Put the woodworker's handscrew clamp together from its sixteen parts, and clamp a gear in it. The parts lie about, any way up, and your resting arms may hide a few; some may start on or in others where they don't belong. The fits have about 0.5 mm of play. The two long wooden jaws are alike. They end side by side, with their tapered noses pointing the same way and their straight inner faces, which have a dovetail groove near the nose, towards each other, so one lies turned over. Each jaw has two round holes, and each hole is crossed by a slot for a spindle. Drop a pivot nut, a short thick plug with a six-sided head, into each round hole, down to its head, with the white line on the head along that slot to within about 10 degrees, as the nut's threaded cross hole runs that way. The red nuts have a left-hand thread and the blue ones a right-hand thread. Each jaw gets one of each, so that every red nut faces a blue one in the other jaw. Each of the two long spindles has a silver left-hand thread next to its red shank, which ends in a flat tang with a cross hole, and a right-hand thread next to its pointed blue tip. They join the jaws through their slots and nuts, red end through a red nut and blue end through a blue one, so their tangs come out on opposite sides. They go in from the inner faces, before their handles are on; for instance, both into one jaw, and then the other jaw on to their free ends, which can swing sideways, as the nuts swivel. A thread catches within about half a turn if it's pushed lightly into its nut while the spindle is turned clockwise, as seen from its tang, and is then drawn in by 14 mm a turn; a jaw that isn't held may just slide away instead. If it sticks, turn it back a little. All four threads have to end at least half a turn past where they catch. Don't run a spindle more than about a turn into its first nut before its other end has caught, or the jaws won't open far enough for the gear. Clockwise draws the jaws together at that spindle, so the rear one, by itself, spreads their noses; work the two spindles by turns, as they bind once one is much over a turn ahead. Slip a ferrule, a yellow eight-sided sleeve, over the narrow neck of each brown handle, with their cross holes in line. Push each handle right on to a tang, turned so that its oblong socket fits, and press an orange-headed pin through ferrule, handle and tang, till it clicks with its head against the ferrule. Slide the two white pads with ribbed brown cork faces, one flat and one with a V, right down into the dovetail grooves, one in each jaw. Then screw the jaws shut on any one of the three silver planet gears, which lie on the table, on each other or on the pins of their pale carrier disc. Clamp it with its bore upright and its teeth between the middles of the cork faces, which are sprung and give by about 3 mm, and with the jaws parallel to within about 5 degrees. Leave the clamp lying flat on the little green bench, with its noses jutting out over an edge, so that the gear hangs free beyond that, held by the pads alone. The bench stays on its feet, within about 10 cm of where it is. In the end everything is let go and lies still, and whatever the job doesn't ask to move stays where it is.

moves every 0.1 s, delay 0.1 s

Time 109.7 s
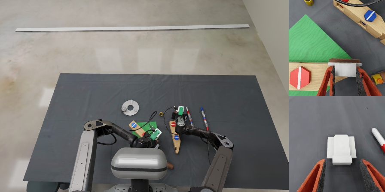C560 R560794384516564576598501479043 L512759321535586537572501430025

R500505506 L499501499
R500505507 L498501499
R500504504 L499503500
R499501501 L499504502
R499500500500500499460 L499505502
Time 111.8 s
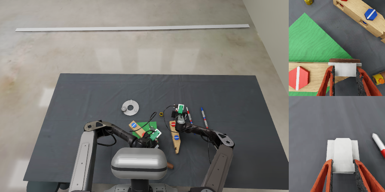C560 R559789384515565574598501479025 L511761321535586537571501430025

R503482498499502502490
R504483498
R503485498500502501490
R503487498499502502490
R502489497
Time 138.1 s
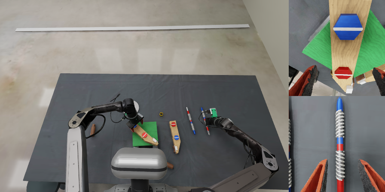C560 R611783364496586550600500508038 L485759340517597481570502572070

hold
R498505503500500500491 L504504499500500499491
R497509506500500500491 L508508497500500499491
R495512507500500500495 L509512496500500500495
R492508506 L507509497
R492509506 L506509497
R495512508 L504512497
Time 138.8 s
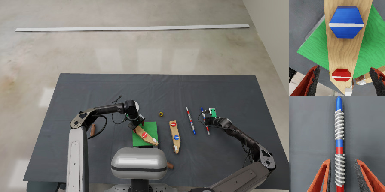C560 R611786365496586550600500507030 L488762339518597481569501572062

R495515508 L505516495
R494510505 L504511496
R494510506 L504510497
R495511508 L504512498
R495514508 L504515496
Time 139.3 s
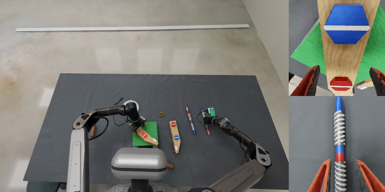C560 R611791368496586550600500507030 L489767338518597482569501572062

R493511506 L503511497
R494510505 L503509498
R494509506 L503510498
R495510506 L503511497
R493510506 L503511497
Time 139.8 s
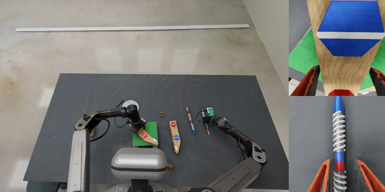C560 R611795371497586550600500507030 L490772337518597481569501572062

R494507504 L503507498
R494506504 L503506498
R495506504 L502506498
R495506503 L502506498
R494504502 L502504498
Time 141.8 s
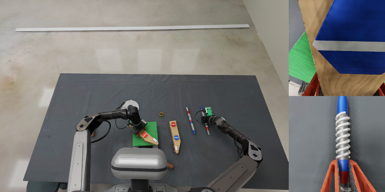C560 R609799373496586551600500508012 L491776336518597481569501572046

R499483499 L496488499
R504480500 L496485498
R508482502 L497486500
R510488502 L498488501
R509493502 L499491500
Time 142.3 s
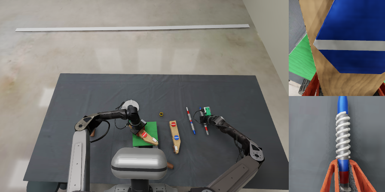C560 R606795372495587550600500509012 L490775336518597482569501573046

R508493502 L499491500
R508493502 L499491500
R508493502 L499491500
R507495501 L499494500
R504498500 L499497500
hold
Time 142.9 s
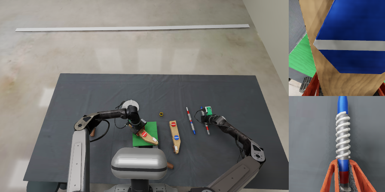C560 R608794372496586550600500508012 L490773336518597482569501572046

hold
hold
R495496499500498500490 L499499500500502500490
R491492498 L498499499500503500490
R488489498500497500490 L498498499500504500490
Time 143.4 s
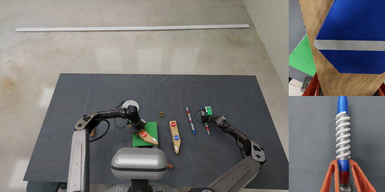C560 R607793372496587550600500509012 L490772336518597482570501572046

R488488498501497500490 L497498499500504500490
R489488498501497500490 L498498499500504500490
R490489498500497500490 L498498500500504500490
R492490499 L498499499500504500490
R490491498500497500490 L498499500500504500490
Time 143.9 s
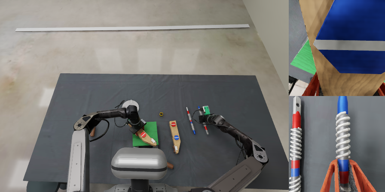C560 R602788371493587550599500514012 L489771335516597480574501567046

R488491498501497500490 L498500500500505500490
R487491497500497500490 L498500500500505500490
R487491497500497500490 L499500500500504500490
R488490498501497500490 L499499500500504500490
R487491498501497500490 L498499500500505500490
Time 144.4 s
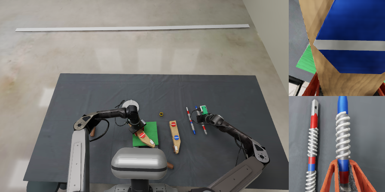C560 R596784369491587549598500519012 L488771335515597479579501561046

R488491498500497500490 L498499501500505500490
R490492498 L499500501500504500490
R489493499500498501490 L498501501500504500490
R487493498500497500490 L498501500500505500490
R486493497500497500490 L498501499500505500490
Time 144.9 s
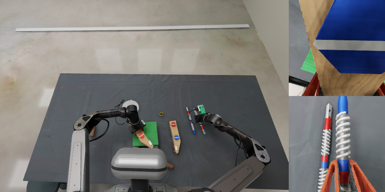C560 R591780368489587549597500523012 L487771334514597478584500554046

R484492498501497501490 L497501499500504500490
R484492498500497500490 L497501499500504500490
R484493498500496500490 L497501499499505500490
R483492499501496500490 L496501499499505500490
R483494499500497501490 L497502499500504500490
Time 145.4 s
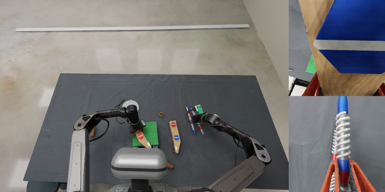C560 R585777367487587548596500527012 L486771334512597477588500547046

R483495499500495501490 L496502499500505500490
R482495498500494500490 L495502498500508500490
R481494497500493500490 L494502497500509501490
R479494497500492500490 L494503497499508501490
R485496499501495501490 L497503498499505500490
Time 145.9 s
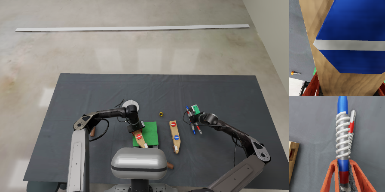C560 R579774365483587547594500534012 L484771334509597477593500536046

R485497499500493501490 L497503497499506500490
R484497497500490500490 L495503496499509500490
R481495498500489501490 L493504496499510500490
R482496499500490501490 L495504496499508500490
R482496500501489501490 L494504496499508501490
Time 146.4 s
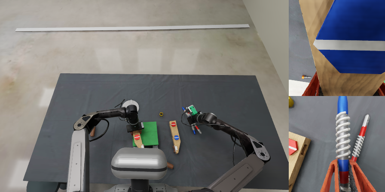C560 R574772364477587544588500547012 L482771333506597476597499523046

R481496499501487501490 L494504495500511501490
R481497499500488501490 L495505495500512500490
R481497499500489501490 L497508496499508500490
R480497499500488501490 L497510497499504500490
R480497499500488501490 L496511499
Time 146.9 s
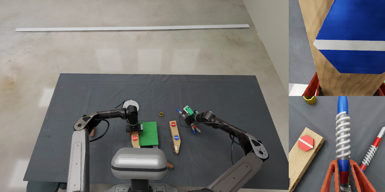C560 R567771362468587538576500565012 L480773332502597475600500508046

R484498500501492501490 L497509500499502501490
R483498500501492501490 L498508500
R482499498500489501490 L499508499
R479498497500488501490 L501508498
R484498499500492501490 L501507498
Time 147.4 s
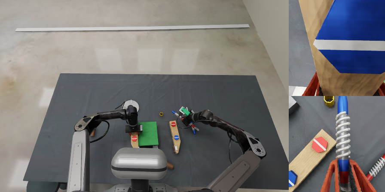C560 R560770361462587532564500577012 L479775332501597475600500506046

R484498499500491501490 L501504499
R483499498500489500490 L501503499
R481499497500489500490 L501504499
R484499498500491501490 L501504499
R485499498500491501490 L501503499
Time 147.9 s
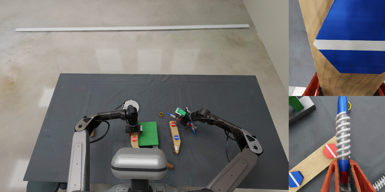C560 R553769359456586525549500587012 L479776332501597475600500505046

R484499498500490500490 L501503499
R481499497499489500490 L501503499
R483499498499491500490 L501503498
R483499498500491501490 L500502499
R482500498500489501490
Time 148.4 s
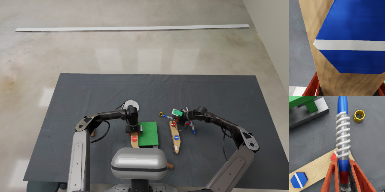C560 R548769358453586517535500594012 L479776332501597474600501505046

R481500497500489500490
R484500498500492500490
R483500497500493501490
R483501497499493500490
R481501496499492500490
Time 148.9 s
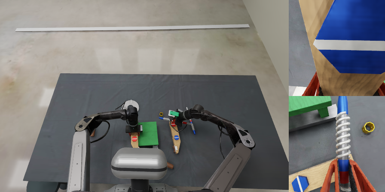C560 R542769357451586511520500598012 L479776332501597474600501505046

R479500496500492500490
R480501496500494500490
R480502496500496501490
R481503496500496501490
R481504494500496500490
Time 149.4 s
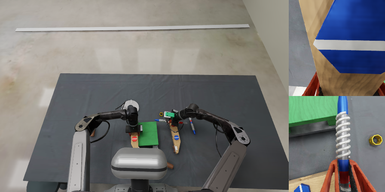C560 R535769355450586506511500599012 L479776332501597474600501505046

R480504494499496500490
R479504493499496500490
R480504493500496500490
R483504494500497500490
R483504494499497501490
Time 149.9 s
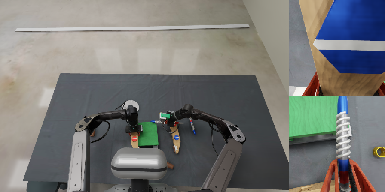C560 R528770354450586504507499600012 L479776332501597474600501505046

R482505495499496500490
R481506495499496500490
R481505495500496500490
R483505495500497500490
R485505496499497500490
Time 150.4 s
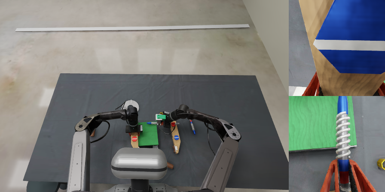C560 R521771352450586502502500600012 L479776332501597474600501505046

R486505495
R486504496500498501490
R487504496500497501490
R489504497
R489503497
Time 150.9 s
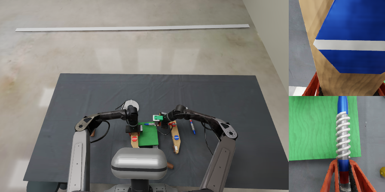C560 R517772351450587500499500600012 L479776332501597474600501505046

R490503496
R491503497499498500490
R491503497
R491503497
R492503496
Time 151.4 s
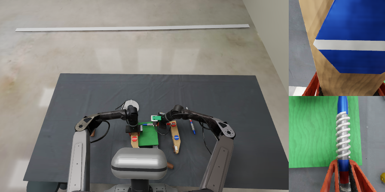C560 R514773351450586499498500600012 L479776332501597474600501505046

R493503497500498500490
R493503497
R493503497
R493503497
R493502497
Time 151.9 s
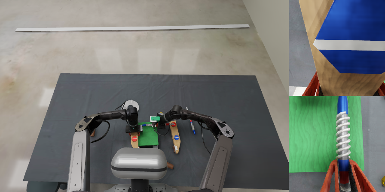C560 R513773351450586499496499600012 L479776332501597474600501505046

R493502497
R494502497
R494503497499498500490
R494503497
R493503497
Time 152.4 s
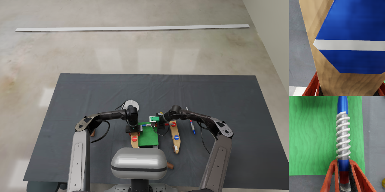C560 R512773350450587498496499600012 L479776332501597474600501505046

R493502497
R493502497
R494503498
R495502498
R497502498
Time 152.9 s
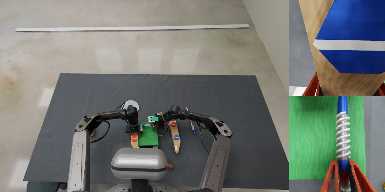C560 R510774350450586498495500600012 L479776332501597474600501505046

R497502498
R497502498
R497502498
R497502499
R498501499
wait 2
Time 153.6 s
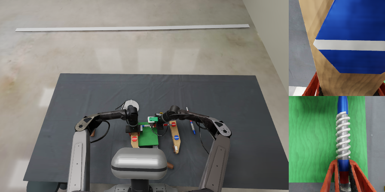C560 R509774350450586497495500600012 L479776332501597474600501505046

hold
R496500502
R491499504
R492499503
R491499501
R491499501
R491499501
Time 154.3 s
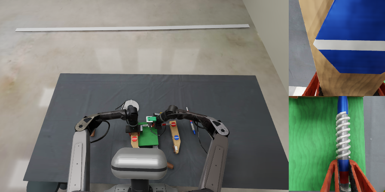C560 R506774350450586497495501600012 L479776332501597474600501505046

R493498501
R494499500
R494499501
R493499500
R493499500
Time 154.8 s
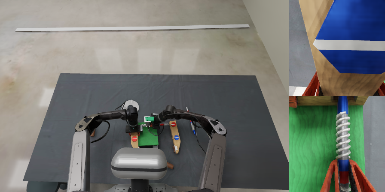C560 R503774350450586497495501600012 L479776332501597474600501505046

R494500500
R496500500
R496500500
R495500500
R495500500
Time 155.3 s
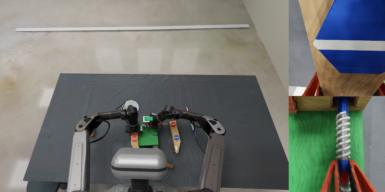C560 R501774350450586497495500600012 L479776332501597474600501505046

R495500499
R497500500
R498500500
R498500500
R497500500
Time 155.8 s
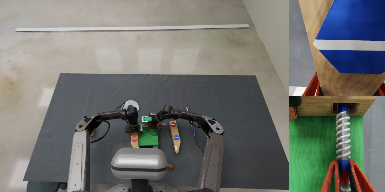C560 R499774350450586497494500600012 L479776332501597474600501505046

R497500500
R497500500
R498500500
R498501500500499502490
R498502500
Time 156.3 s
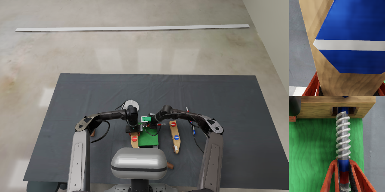C560 R499774350450586497494500600012 L479776332501597474600501505046

R498502500500500503490
R498502501500501504490
hold
hold
hold
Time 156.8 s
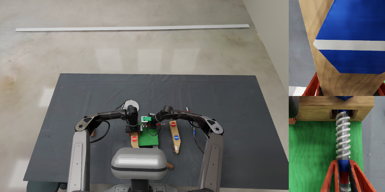C560 R498775351447585497494500600012 L479776332501597474600501505046

hold
hold
hold
hold
R500500500500500500514
R500500500500500500514
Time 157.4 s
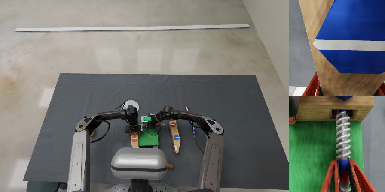C560 R498775351446584497494500600014 L479776332501597474600501505046

R500500500500500500511
hold
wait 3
R504495499
R507490499
R509486500
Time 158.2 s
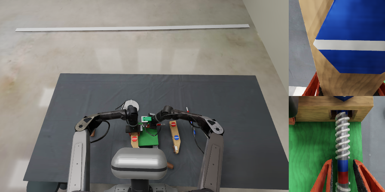C560 R498774350446584497494500600025 L479776332501597474600501505046

R510484501
R508489501
R510491501500500501509
R512490500499500502509
R514488502500500502505
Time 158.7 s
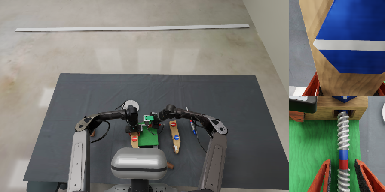C560 R501769350445583496494500600031 L479776332501597474600501505046

R514487504500500502500
R513487503500501503500
R513487503500501503500
R515489502500500504500
R515491502500501505500
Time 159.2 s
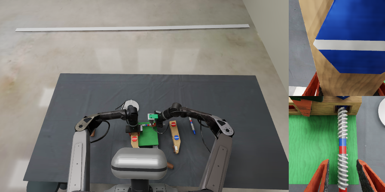C560 R507765351441581496494501600034 L479776332501597474600501505046

R517492502500501505500
R514494502500501504500
R513496503499501509500
R513498502499500516500
R518501503497503518500
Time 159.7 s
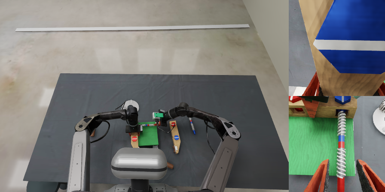C560 R511760351430572495491498600034 L479776332501597474600501505046

R520504502496504517500
R519503502497503517500
R517503502496502518500
R517505502496502518500
R516506500496502517500
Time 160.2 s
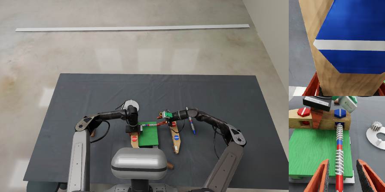C560 R518759352411544494492497600034 L479776332501597474600501505046

R513507498495502517500
R511507498495501518500
R511510499496501513500
R510513499497501509500
R507510498498499507500
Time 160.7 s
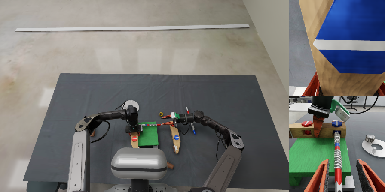C560 R525761353402518496495499600034 L479776332501597474600501505046

R506512498498499505500
R505512499499500504500
R504512499499500504500
R503511498499499504500
R502510498499499503500
